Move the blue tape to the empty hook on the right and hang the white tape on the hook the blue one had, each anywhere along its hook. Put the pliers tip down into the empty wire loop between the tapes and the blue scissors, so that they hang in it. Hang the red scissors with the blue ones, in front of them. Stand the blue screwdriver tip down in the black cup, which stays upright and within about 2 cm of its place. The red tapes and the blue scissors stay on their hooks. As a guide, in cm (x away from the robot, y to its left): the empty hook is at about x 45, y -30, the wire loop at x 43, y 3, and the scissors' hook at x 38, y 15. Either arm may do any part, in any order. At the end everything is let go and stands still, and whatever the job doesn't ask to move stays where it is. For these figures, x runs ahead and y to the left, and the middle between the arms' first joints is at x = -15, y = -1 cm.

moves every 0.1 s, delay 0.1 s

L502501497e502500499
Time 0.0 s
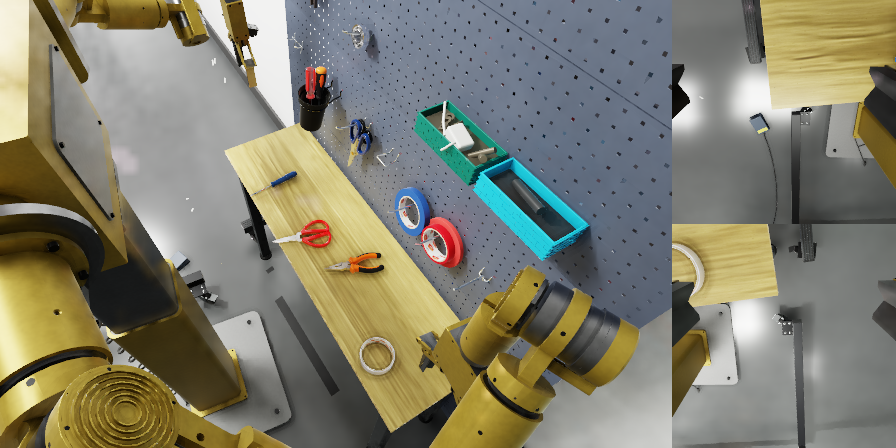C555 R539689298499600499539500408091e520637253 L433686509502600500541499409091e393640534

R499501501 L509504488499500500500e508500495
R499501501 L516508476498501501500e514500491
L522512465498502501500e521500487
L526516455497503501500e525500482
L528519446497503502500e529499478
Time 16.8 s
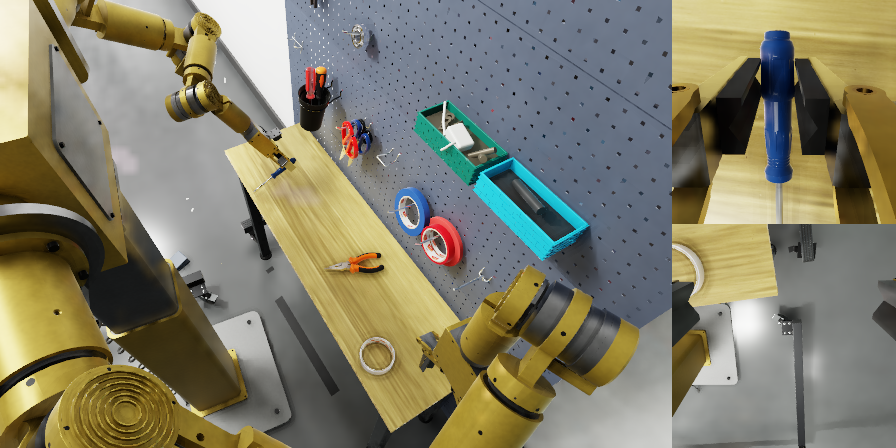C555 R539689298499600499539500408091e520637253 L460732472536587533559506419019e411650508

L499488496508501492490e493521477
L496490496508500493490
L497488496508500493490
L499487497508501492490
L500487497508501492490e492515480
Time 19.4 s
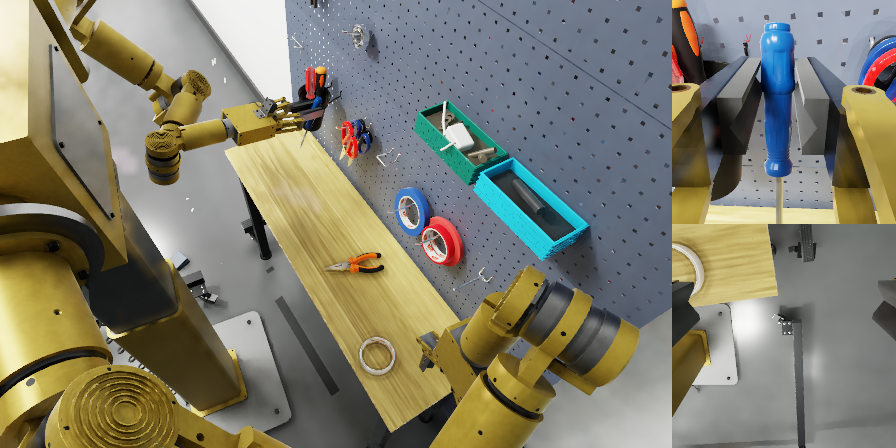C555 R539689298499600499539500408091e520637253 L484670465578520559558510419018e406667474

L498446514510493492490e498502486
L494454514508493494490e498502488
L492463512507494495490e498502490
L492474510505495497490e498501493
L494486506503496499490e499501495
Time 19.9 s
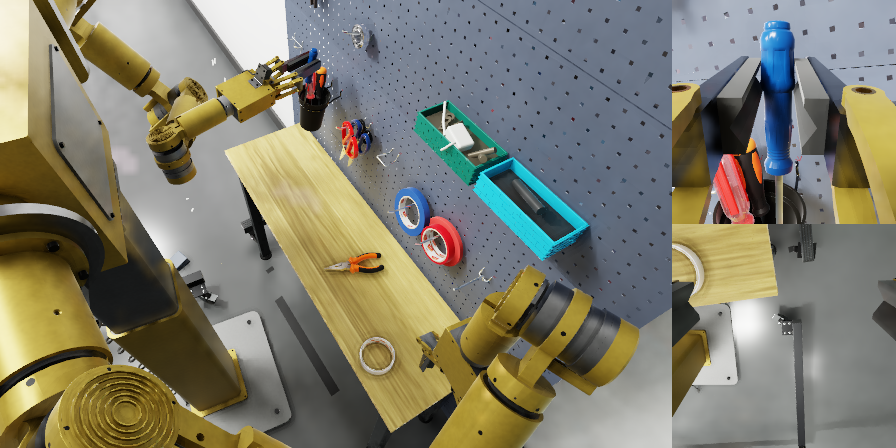C555 R539689298499600499539500408091e520637253 L482644472572500569568516429018e405668469

L498496502e500500498
hold
hold
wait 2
L505500503502500498490
L510501505504500496490
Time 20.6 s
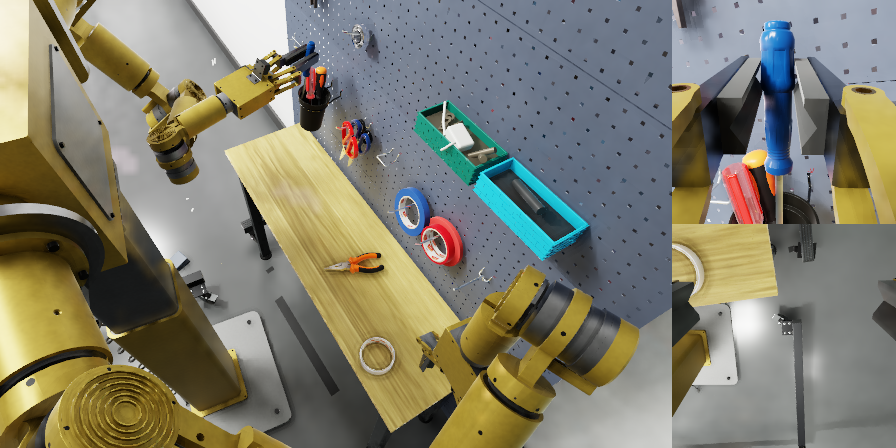C555 R539689298499600499539500408091e520637253 L481642473571498571570517431018e405668468

L511502508505500496490
L511502508505500496490
L509505508504499497490e493504508
L508508507504499498490e492505506
L504513505
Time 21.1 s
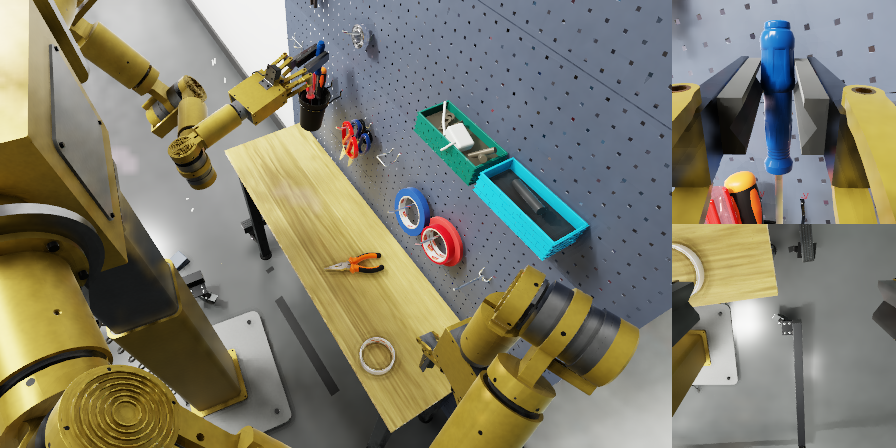C555 R539689298499600499539500408091e520637253 L488643475570487570571516431018e403669473

L500514504502500499490
L498514502
L498514502
L498514501
L498514501
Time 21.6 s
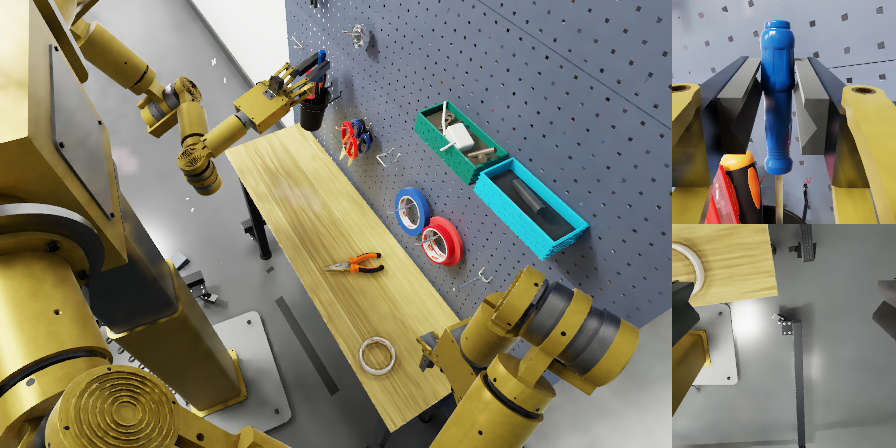C555 R539689298499600499539500408091e520637253 L488650477570485570571516432018e399671474

L498514501
L498514501
L498514501
L498514501
L498514501
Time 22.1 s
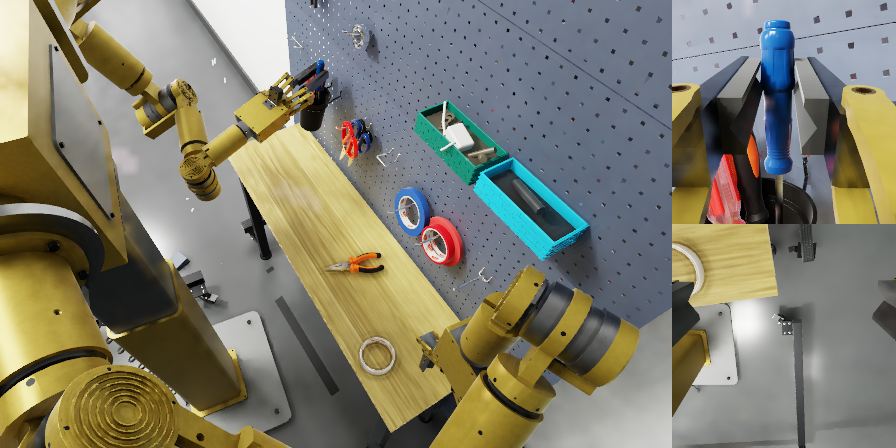C555 R539689298499600499539500408091e520637253 L487657477570484570571516432018e396673474

L497514501
L497514501
L498514501
L498514501
L498514501
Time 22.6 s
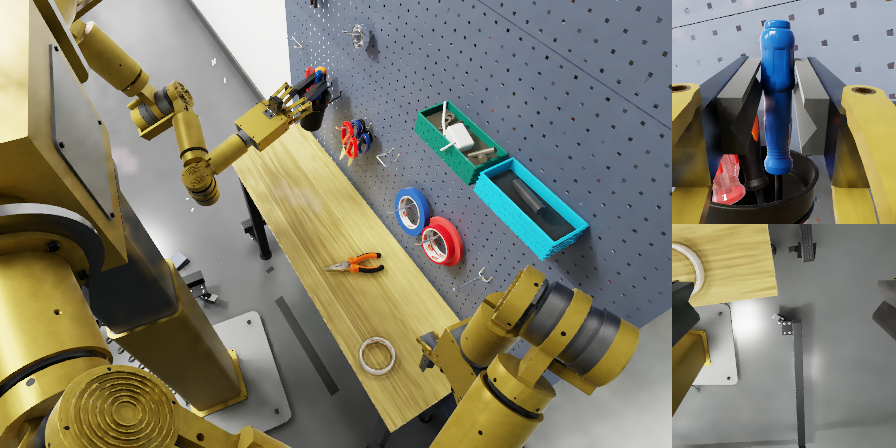C555 R539689298499600499539500408091e520637253 L486664478570484570571516432018e393674474

L498514501
L498513501
L498507500500500500516
L499502500500500500516
L500501500500500500514
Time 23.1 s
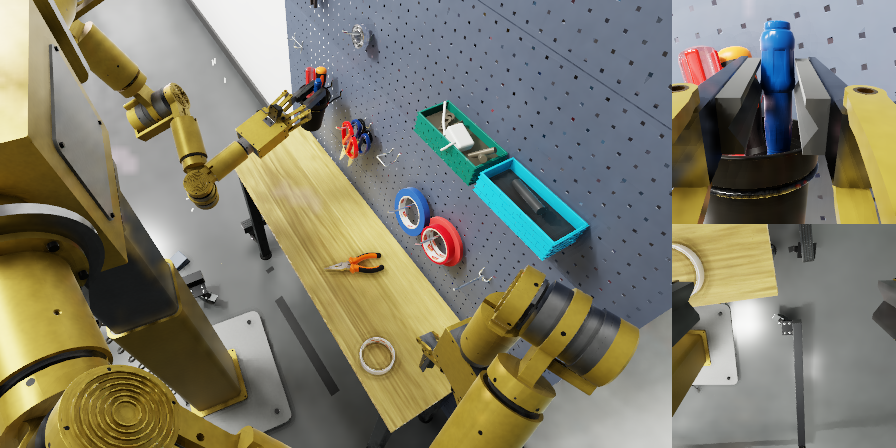C555 R539689298499600499539500408091e520637253 L485670479570484570572516432025e391675474

hold
hold
hold
hold
L496498496
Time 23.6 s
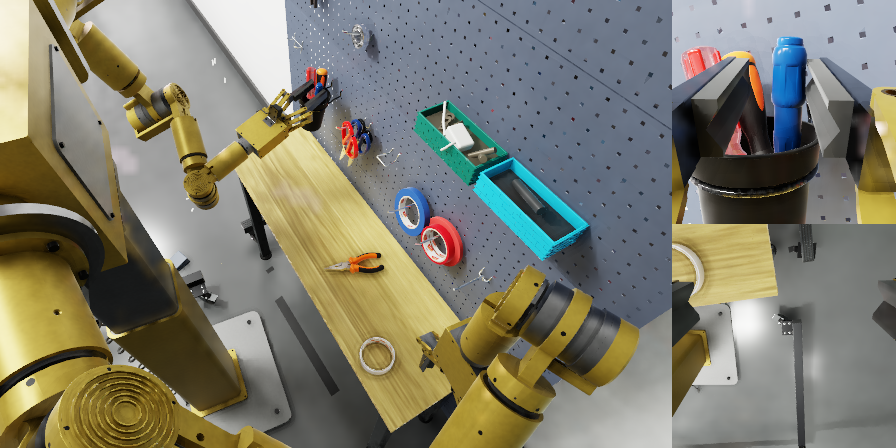C555 R539689298499600499539500408091e520637253 L485670479570484570572516432032e391675474

L493496493
L492496491
L491496491
L490498492
L490499492
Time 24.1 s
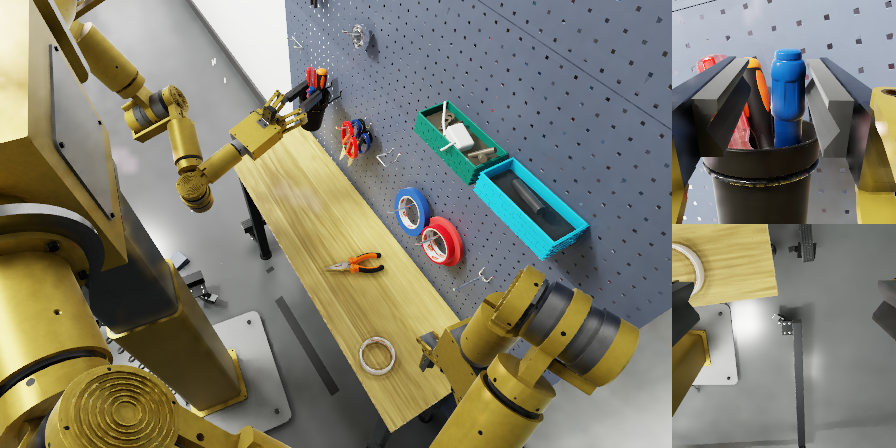C555 R539689298499600499539500408091e520637253 L481669476570484570572517432032e390676472

L490500492
L490500493
L494500496
L494501497
L492500496
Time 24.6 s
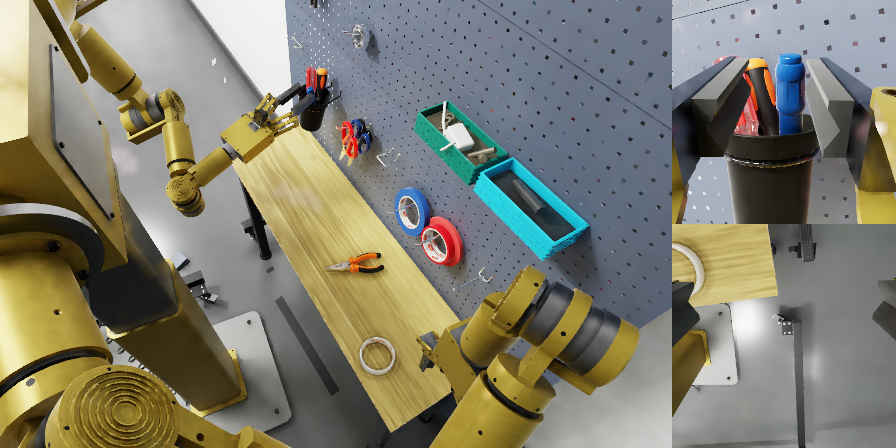C555 R539689298499600499539500408091e520637253 L476668473570484570572517432032e388676470

L493500495
L494499496
L494498496
L495498496
L496498497
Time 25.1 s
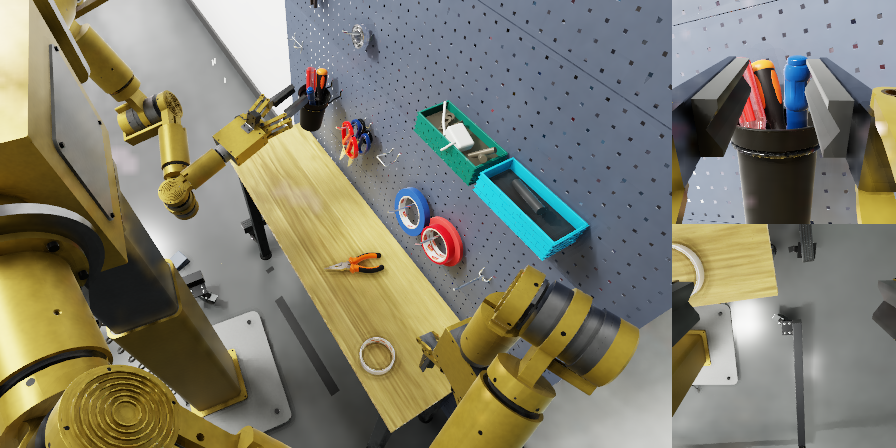C555 R539689298499600499539500408091e520637253 L473667470570484570572517432032e386677469

L494495497
L492492496
L493491495e493502495
L493491495e491503494
L495497498
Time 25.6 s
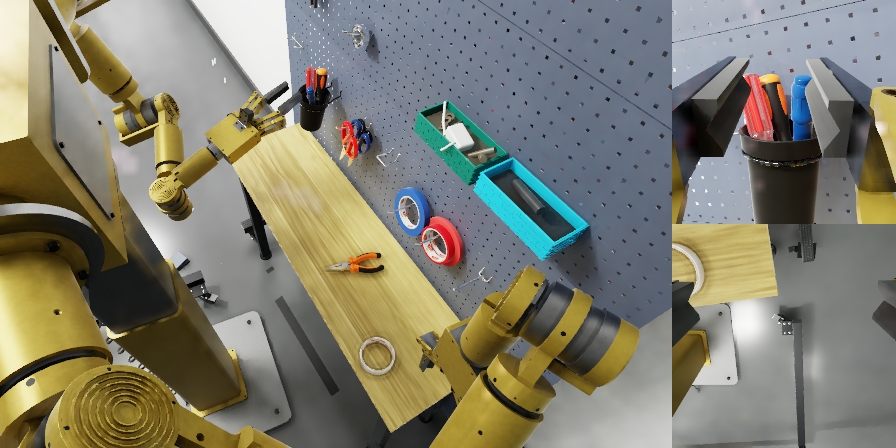C555 R539689298499600499539500408091e520637253 L469663468570483570572517432032e385677467

hold
hold
hold
R500504505500501500500e499502503
R500513520501504501500e498508513
R499524538502508502500e495514526
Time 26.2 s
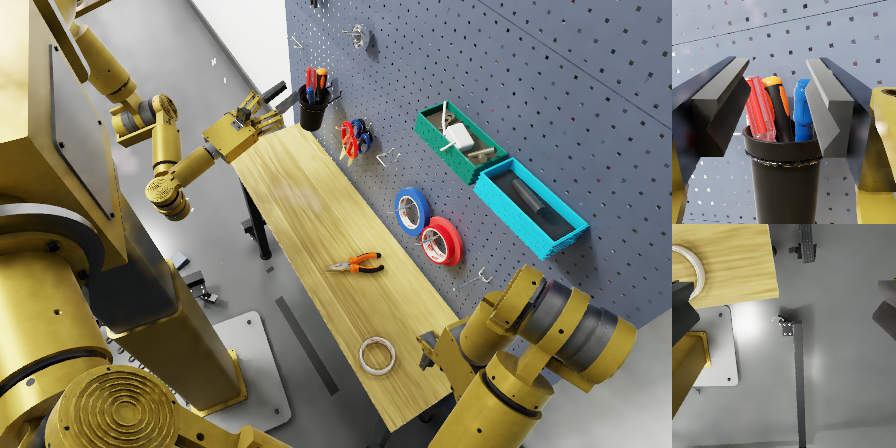C555 R540691300499600499537500407091e519638255 L468663468570484570572517432032e384678467

R496534555503511502500e491519538
R491543568502512502500e486522549
R485550576500512501500e481521559
R478551581499510499500e475519565
R472550583497508496500e468515568
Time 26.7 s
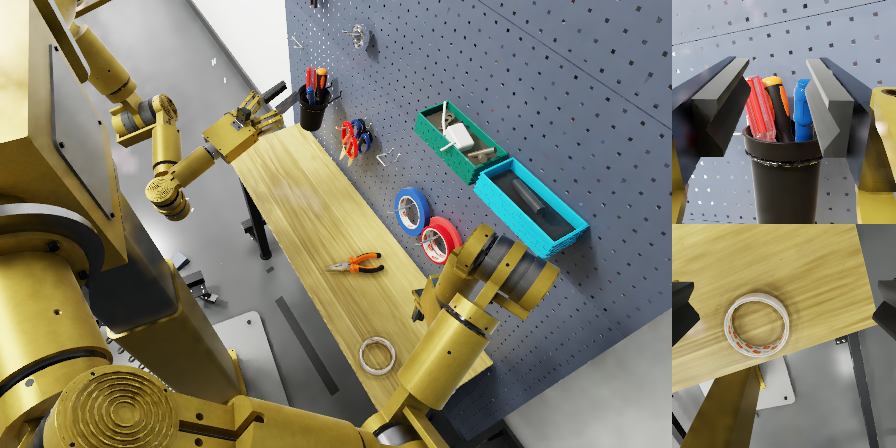C555 R538713331499600501514502401091e512647277 L468663468570484570572517432032e384678467

R467545582497506492500e463509568
R465536581498502489500e459505564
R464526577500498487500e457499559
R465515573502496486500e457495551
R470506566502495487500e460492544
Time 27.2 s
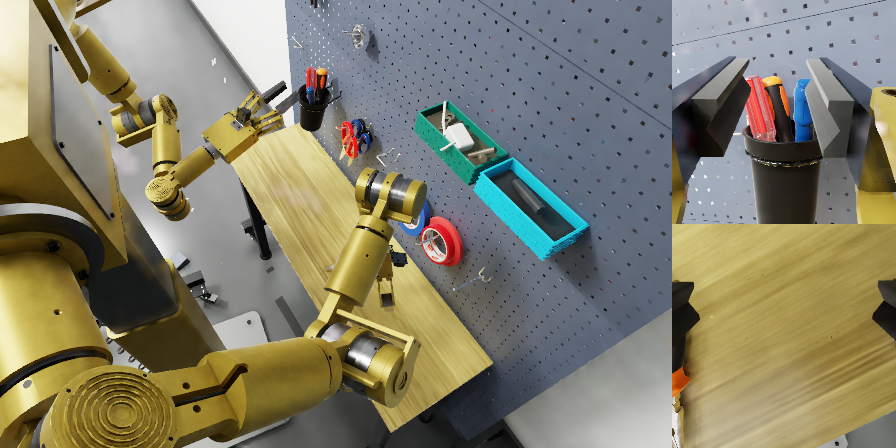C555 R525733371520598498504497400091e493651308 L468663468570484570572517432032e384678467

R474497558503495488500e465490536
R478493545504495490500e473492524
R486495527503496495500e484496513
R493498510e494498505
R498500501
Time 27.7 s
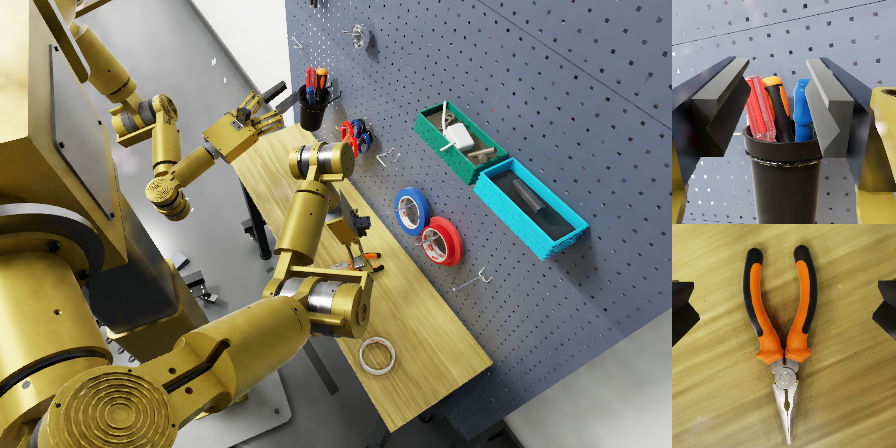C555 R515732394536593505511501401091e479648323 L468663468570484570572517432032e384678467

hold
hold
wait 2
R500506501
R501512502500498501500
R500514501499497502491
